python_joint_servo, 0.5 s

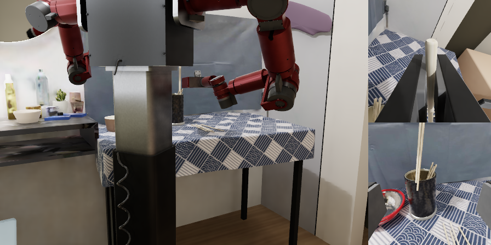R joints 134 -87 0 71 -61 -31 -66, 448 28 228, 71 70 -9, 70 -71 -2, 78. L joints -119 -71 141 -108 -23 40 -36, 569 156 334, 62 -70 -34, -61 -71 35, 5. Camera -817 -560 295, 88 44 -18, 45 -89 0
right.servo_j([2.340, -1.512, -0.005, 1.239, -1.073, -0.535, -1.147])
right.gripper.move(0.078)
left.servo_j([-2.084, -1.239, 2.460, -1.876, -0.398, 0.704, -0.627])
left.gripper.move(0.005)

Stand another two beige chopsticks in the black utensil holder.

right.gripper.move(0.077)
left.servo_j([-2.245, -1.171, 2.542, -1.860, -0.332, 0.811, -0.499])
left.gripper.move(0.000)
